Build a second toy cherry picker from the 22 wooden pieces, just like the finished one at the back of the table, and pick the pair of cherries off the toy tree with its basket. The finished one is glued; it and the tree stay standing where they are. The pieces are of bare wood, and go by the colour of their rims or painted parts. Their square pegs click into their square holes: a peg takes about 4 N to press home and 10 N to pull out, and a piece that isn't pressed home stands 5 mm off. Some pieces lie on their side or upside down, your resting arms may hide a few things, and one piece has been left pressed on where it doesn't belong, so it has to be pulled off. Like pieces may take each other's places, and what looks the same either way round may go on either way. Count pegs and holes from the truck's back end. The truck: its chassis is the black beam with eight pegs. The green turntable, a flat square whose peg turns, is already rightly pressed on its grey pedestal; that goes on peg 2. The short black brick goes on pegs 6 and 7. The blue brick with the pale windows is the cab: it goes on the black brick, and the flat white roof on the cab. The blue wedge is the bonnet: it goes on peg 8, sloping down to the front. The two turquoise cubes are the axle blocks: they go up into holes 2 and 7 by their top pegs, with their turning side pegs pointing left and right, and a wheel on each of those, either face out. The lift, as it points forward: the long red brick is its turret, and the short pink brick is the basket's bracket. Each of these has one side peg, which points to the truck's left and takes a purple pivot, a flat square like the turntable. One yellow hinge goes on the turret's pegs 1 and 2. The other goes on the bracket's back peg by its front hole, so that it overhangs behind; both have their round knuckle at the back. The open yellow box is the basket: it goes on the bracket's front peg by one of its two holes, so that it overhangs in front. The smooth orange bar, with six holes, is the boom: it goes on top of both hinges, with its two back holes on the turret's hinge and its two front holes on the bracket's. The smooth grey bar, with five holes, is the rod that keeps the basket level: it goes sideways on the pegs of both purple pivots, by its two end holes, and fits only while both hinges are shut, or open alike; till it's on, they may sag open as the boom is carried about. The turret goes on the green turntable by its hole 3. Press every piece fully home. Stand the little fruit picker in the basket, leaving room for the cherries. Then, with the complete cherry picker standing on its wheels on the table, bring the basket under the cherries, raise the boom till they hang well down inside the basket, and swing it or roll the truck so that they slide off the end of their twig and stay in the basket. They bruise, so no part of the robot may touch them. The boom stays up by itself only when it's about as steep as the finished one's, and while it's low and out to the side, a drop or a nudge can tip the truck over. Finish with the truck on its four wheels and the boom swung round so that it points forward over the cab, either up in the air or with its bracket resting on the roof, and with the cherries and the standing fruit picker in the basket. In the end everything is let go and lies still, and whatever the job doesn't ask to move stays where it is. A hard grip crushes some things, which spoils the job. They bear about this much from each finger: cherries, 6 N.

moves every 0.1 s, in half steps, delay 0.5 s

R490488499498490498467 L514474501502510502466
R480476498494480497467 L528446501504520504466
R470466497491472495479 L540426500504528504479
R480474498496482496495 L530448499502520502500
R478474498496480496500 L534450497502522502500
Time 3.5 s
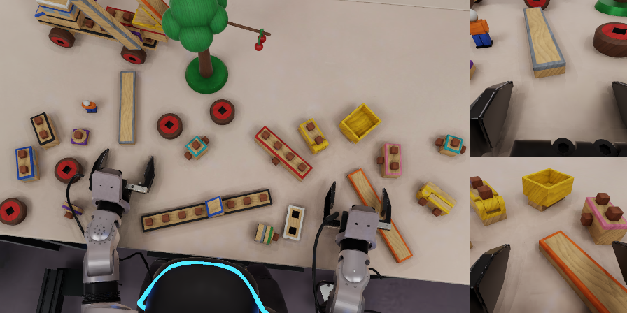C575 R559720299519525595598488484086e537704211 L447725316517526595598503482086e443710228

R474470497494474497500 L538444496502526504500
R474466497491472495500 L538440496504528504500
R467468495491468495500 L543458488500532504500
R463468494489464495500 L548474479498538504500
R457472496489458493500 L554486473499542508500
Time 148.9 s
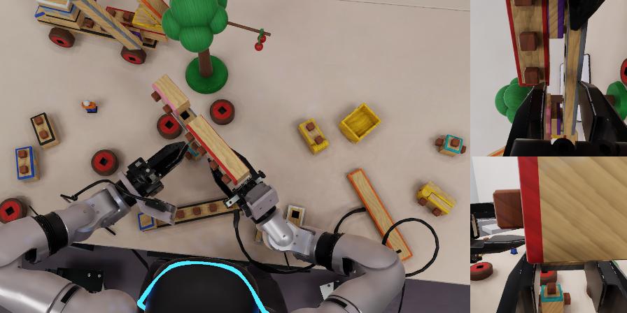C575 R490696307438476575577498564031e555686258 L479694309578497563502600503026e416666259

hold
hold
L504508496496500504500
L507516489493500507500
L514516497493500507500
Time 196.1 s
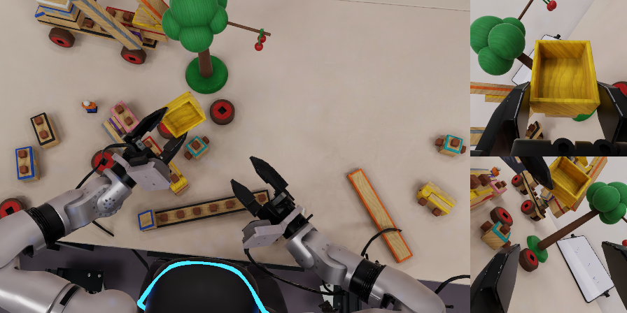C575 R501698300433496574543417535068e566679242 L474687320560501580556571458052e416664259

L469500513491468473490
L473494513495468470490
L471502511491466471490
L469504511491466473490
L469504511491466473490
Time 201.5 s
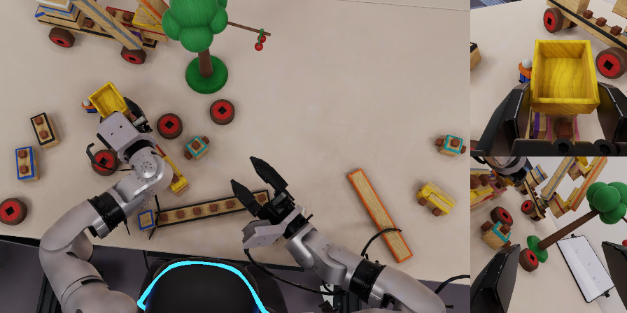C575 R501698300432496574543417535068e566679242 L440709334447528580579484559052e432691267

L505504510482494520490
L499504508486494518490
L493506507491496509490
L492504505
L496502502
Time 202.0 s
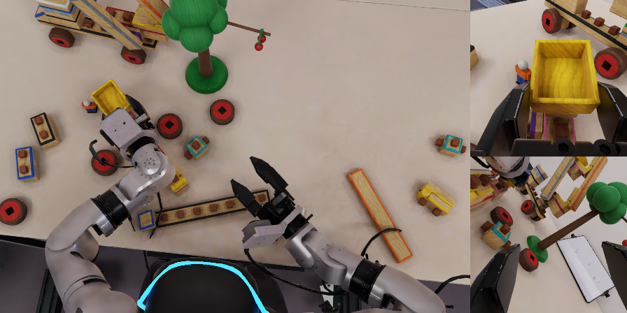C575 R501698300432496574543417535068e566679242 L441709336445529579579488559052e434691268

L496504502489500493490
L494506505478500486490
L493508509472500481490
L493510509470500479490e497488506
L496510502480500484490e500498502
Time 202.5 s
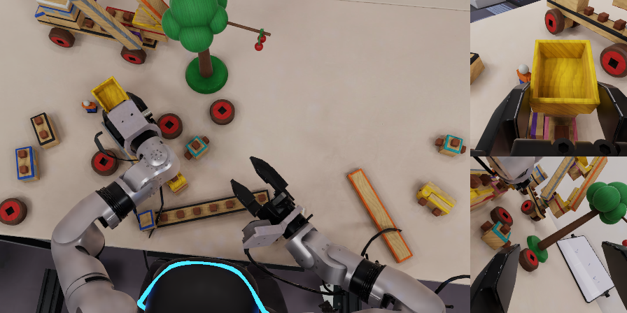C575 R501698300432496574543417535068e566679242 L441709337442529576579498562052e436690271

L500506498489500491490
L502506496
L502506496
L502506498
L502506498
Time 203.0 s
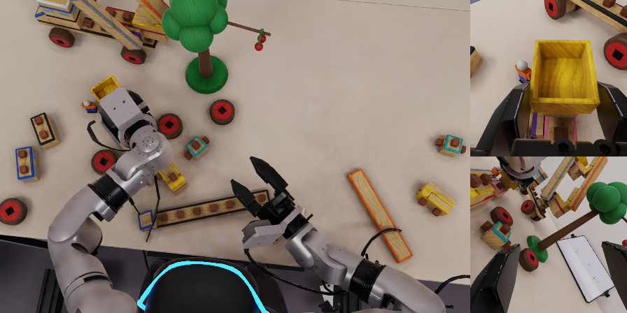C575 R501698300432496574543417535068e566679242 L440710339446547570579499562052e435688272

L502506498
L502506498
L502504498
L502504498
L502504498
L502504498
hold
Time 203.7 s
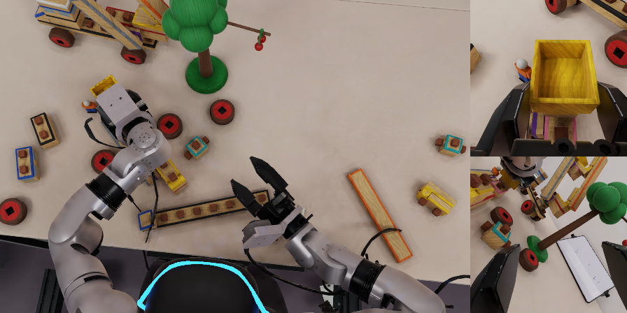C575 R501698300432496574543417535068e566679242 L440710339446548569579498562052e435688272

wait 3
L500504498
L500506498498502498490
L500508498
L500510498
L500510498
L500512496498502498490
L500516496
L500518496494502499490
L500518496494502499490
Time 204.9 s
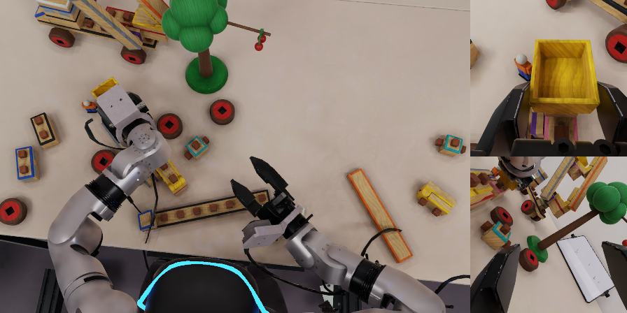C575 R501698300432496574543417535068e566679242 L440712339447549569579499561052e435688271

L500518496494502499490
L502516496
L502516496
L500516496
L500518496
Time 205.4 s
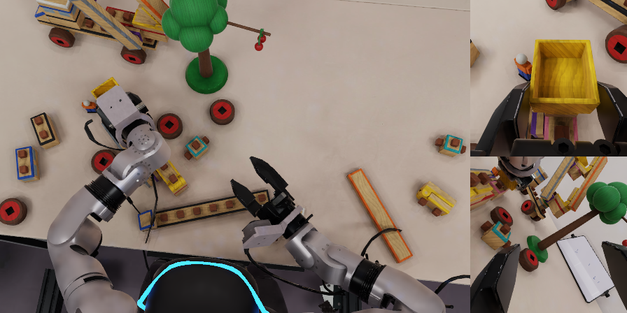C575 R501698300432496574543417535068e566679242 L440712338448549570579498561052e435688271

L500518496
L500516496
L500506498498500500490
L500494500
L500496500
hold
L500498500502500500518
L500498500502500500518
L498496500502500500515
L497484506506498501500
L497484506506498501500
L497488506
L496494504
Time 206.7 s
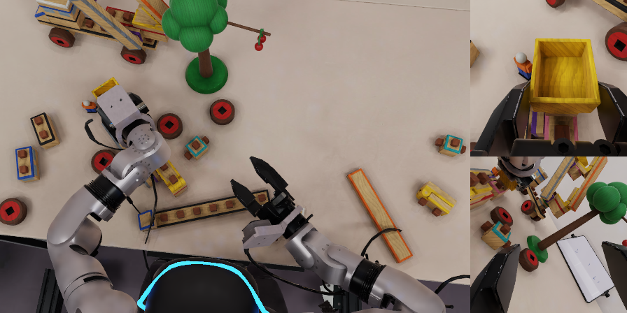C575 R501698300432496574543417535068e566679242 L441714337449552568580500560067e435688271

R530506497503498486516 L500486500
R558512492507496469516 L504476498
R552510493507494473510 L504480496
R549508491507492473500 L505468493
R559512492507492467500 L509452489
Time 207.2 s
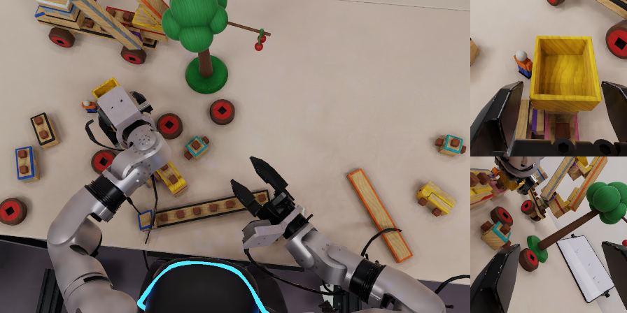C575 R501698300432496574543417535068e567678242 L440712338448550569579499561068e435688271

R552510495507494471500 L507460491
R552512493505494471500 L507482493
R563514492503494466500 L502500496
R556512494503498470500
R556512494501496470500
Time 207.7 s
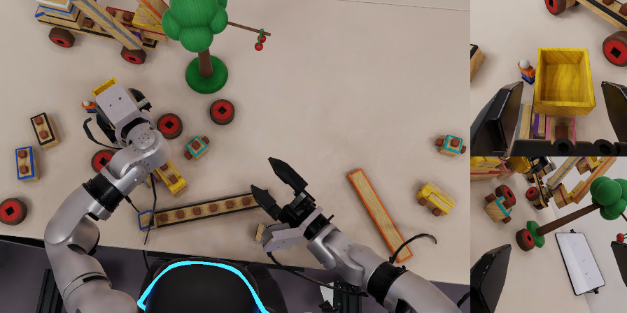C575 R513700299431507572523408532084e569670239 L441705337447549569579499561068e434686272

R566514493498496464500
R558512496499498470500
R560512498499498468500
R568512497498498464500
R588516495497500452500
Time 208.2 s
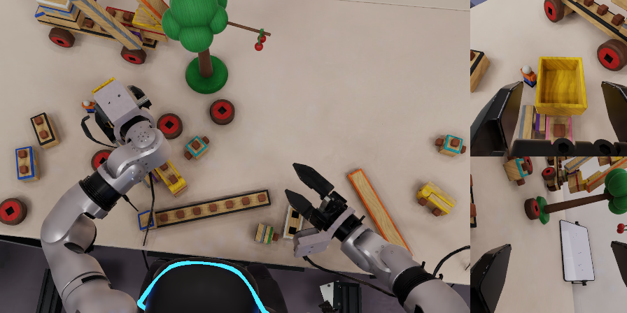C575 R524703297430520569503405530084e570661236 L442703337447549570579499561068e433685272

R590516493497500452500
R590516493495500450500
R590514495493502450500
R590514495491504451500
R590514495489506451500
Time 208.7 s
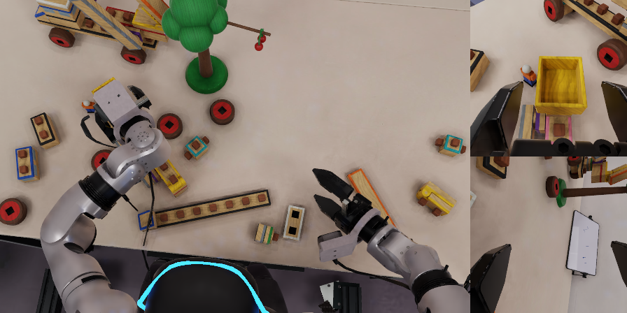C575 R538706295436539566477408532084e569655234 L442703337448549569579499561068e433685272

R590512495489506451500
R590510495489508451500
R592510495489508451500
R592508497489508451500
R590506497489510451500
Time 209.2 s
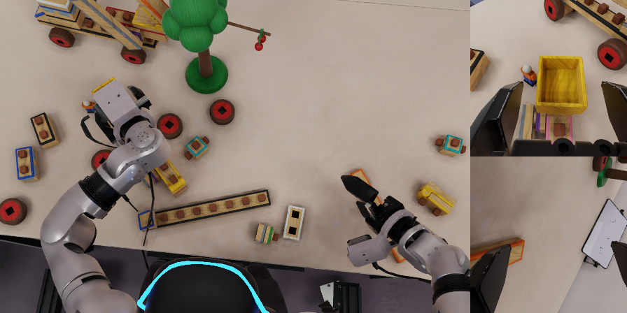C575 R555710293453563562447424538084e568651232 L442703337448549569579499561068e433685272

R588506495489510451500
R584504496487512451500
R584502498487514451500
R580502498487514451500
R576502496489514455500
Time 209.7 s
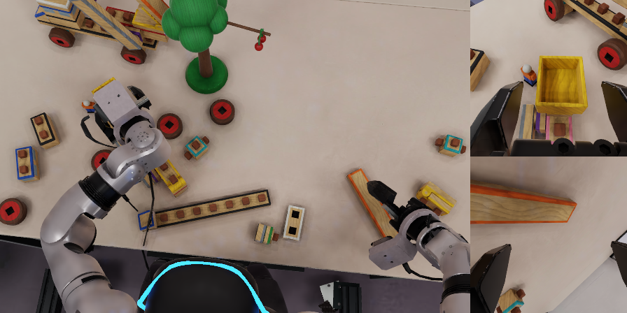C575 R571714291479580556427449546084e568649232 L442703337448549569579499561068e433685272

R558496498493510467500
R545500504496508476500
R539504508498506482500
R539506508498506482500
R539502506500506484500
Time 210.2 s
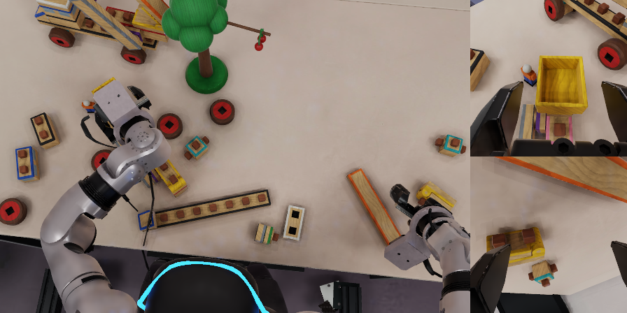C575 R586717289511588546419481555084e568650233 L442703337448550569579499561068e433685272

R535500507501506486500
R533498505501506488500
R533500505499506488500
R533500505499506486500
R528498503499504488500
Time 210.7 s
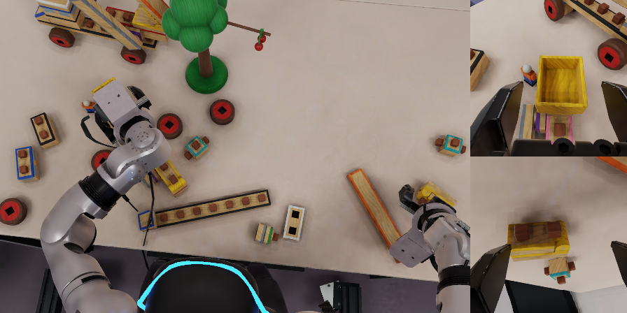C575 R591720289521588542419492557084e569654234 L442703337448550569579499561068e433685272

R524494500501504492500
R520490500501504494500
R516492500502504496500
R516492498502504496500
R514492499
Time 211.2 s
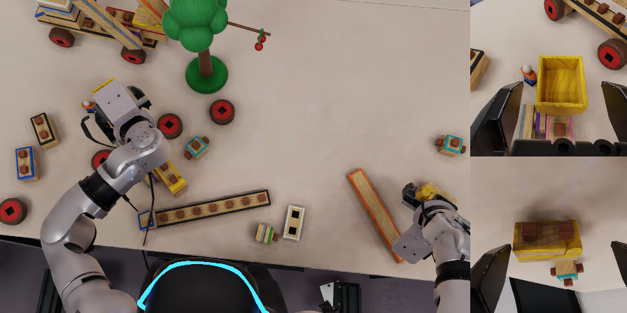C575 R594723290526588540419497559084e570656236 L442703337448550569579499561068e433685272

R512492499
R510494499
R506498499
hold
hold
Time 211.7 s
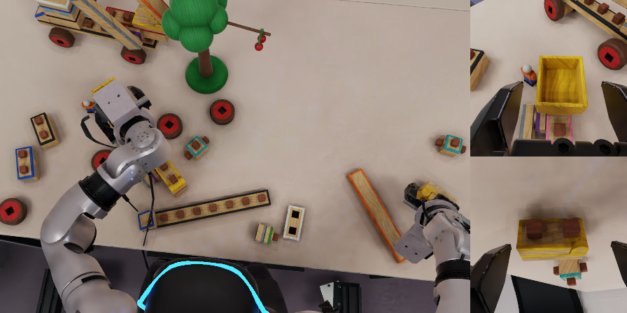C575 R595722290528587541420498559084e570656236 L442703337448550569579499561068e433685272

hold
R507506505500502498500
R511512509500506496500
R513518511498506496500
R511518509
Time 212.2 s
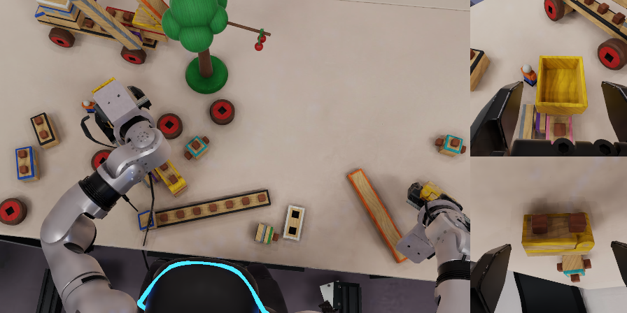C575 R596722290529587541420499560084e570657236 L442703337448550569579499561068e433685272

R511516507
R508514503
R506514503
R503514506
R501512506
R501508506
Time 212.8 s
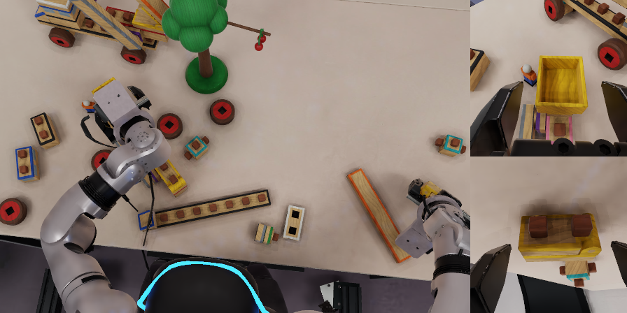C575 R599725292532586539422501563084e570660238 L442703337448550569579499561068e433685272

R500508504
R498506504500500502460
R496504502500500502460
R496502502500500502460
R496502500500500502460
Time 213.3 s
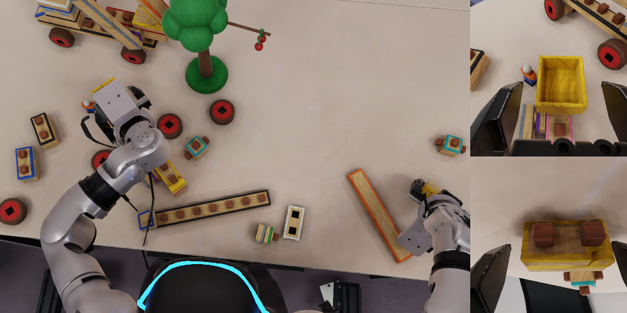C575 R600727293533586539422502563084e570662240 L442703337448550569579499561068e433685272

R496502500500500502460
R496502500500500502460
R496502500
R496502500
hold
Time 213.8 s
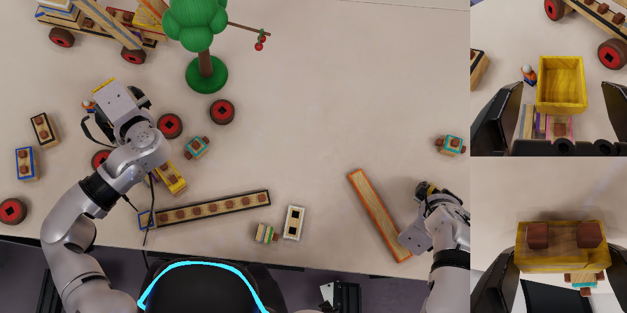C575 R600727293533586539422502563063e570662240 L442703337448550569579499561068e433685272

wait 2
R482476504499506508490
R467452507498510516490
R463446510500512518490
R451456513498518524490
R437468514497522532490
R424470520498526540490
R420474520498526540490
R418480520498526540490
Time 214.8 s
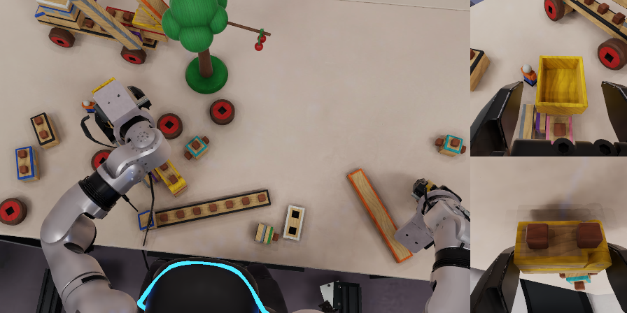C575 R596722294529588536425498566063e569660240 L442703337448550569579499561068e433685272

R418482522498528540490
R418488522498528542490
R418488524498528542490
R418490524498528542490
R418490524500528540490
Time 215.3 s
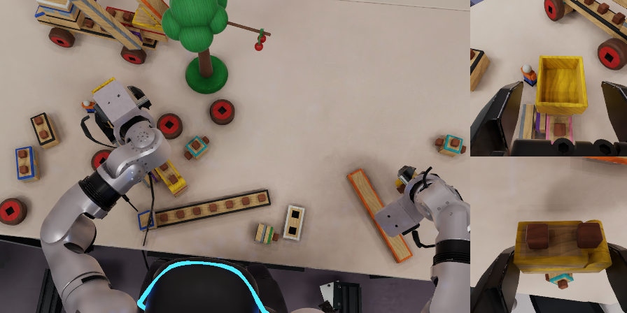C575 R582717297513595528440485578063e569659242 L442703337448550569579499561068e433685272

R420490524500528540490
R420488524498528540490
R418488524498528542490
R418488526498528540490
R418488524498526540490e495526513
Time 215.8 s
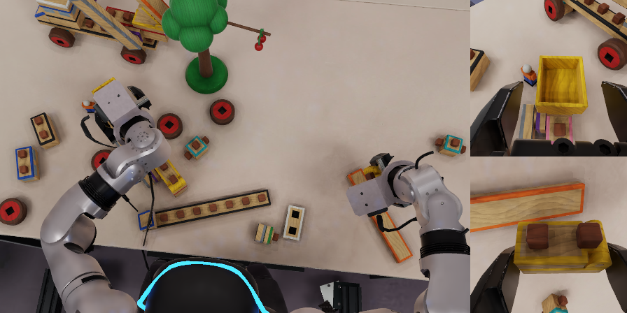C575 R565716300491597524464474590063e569661245 L442703337448550569579499561068e433685272

R418488526498526540490e493530515
R420484526500528540490
R422482526500528540490
R422486524498528540490
R422488522498528540490
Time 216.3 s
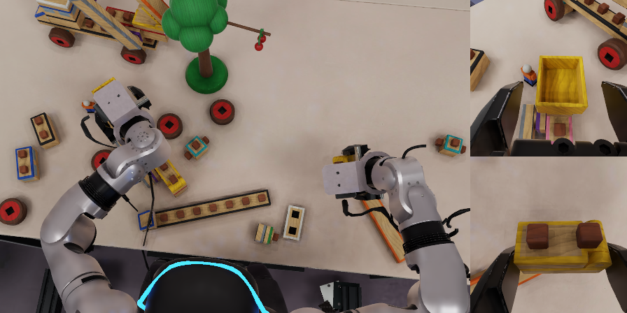C575 R548717304469592524491472595063e568665248 L442703337448550569579499561068e433685272

R422490522498528540490
R422492522498528540490
R422496524498526540490
R424500524498526540490
R424506522498526540490
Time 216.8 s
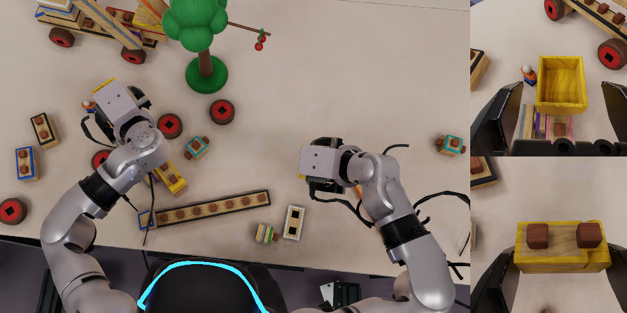C575 R531716308450581530518476595063e565671251 L442703337448550569579499561068e433685272

R424508524498528540490
R432522523500526536490
R442536522499524532490
R460532518500516522490
R479518514503508512490
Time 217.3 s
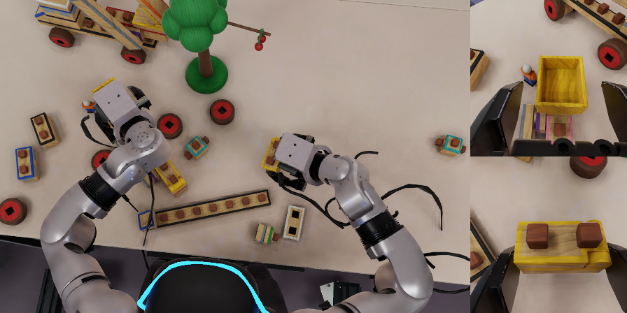C575 R514718312436566539542488590063e561680254 L442703337448550569579499561068e433685272

R493512509504502504490
R494510503
R494508503
R494504501
R494506501
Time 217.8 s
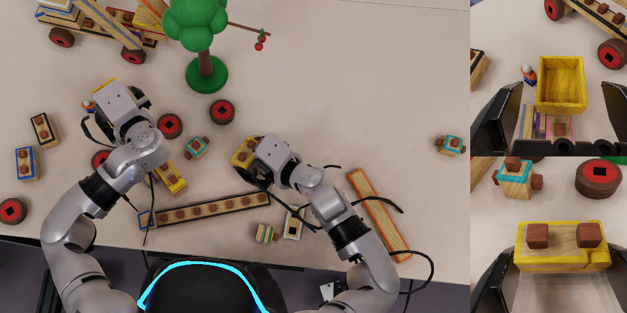C575 R503725316430553548557501582063e555691254 L442703337448550569579499561068e433685272

R496504498
R496504496
R495504494498498500518
R496504496498498500518
R496504496498498500516
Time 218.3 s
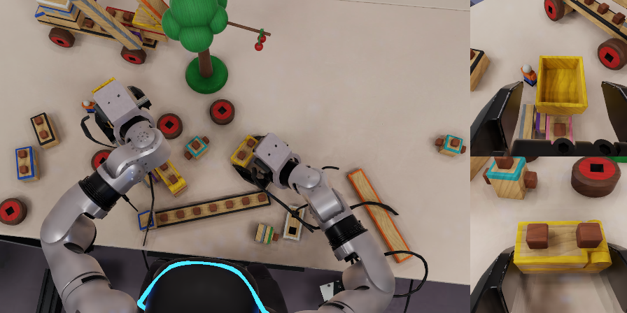C575 R503727317430551549558500582063e553692254 L442703337448550569579499561068e433685272

R496496500
R498496500
hold
hold
R500488498 L519490494502516502484
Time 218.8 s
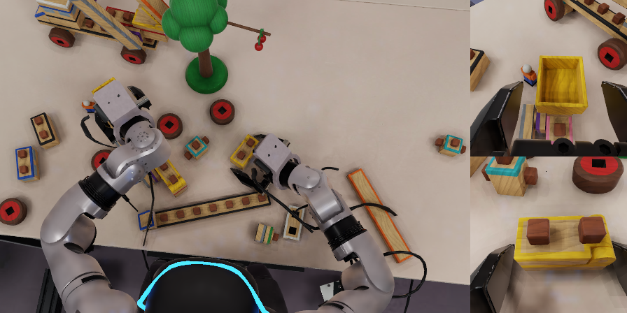C575 R502728316430552549558501582080e553692254 L442703337448550569579499561068e433685272

R502476498 L537482486502532502484
R508452495 L552476481502546504491
R512434495 L560476478502548504500
R508436495 L564480475504548504500
R502450498e510492495 L566484475502548502500
R519448512505510508500e509494491 L564492473502546502500
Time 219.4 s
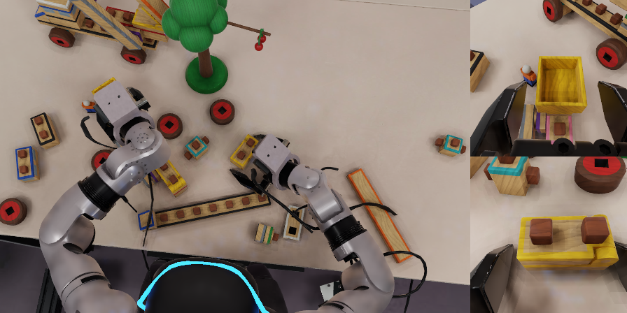C575 R503728315430553548557501582080e554691254 L443701336452548573583499555054e432684271

R539440524509518509500 L564498473500544502500
R543448524509518509500 L550502479500532500500
R549454523509520511500 L550502479500532502500e499510494
R561458526509522513500 L554504474500534502500e499512494
R557464524509520511500 L546498479502530502500
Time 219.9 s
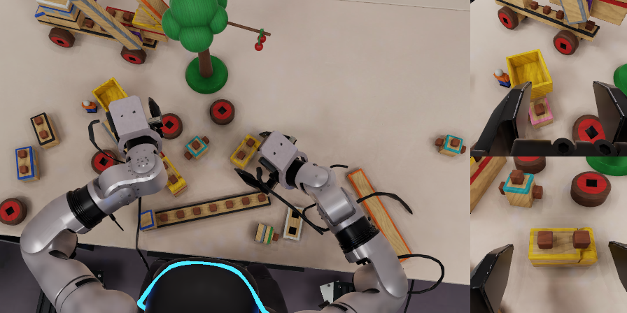C575 R505717315430552549557501582080e558688252 L456697331479545587597500523053e427682268

R559460522511522511500 L550494479502530500500
R564456518511522511500 L554498476502532502500
R560458516509520509500 L550500477500530502500
R533468513507512507500 L560502474500534502500
R515482507505506506500 L571504469500538500500
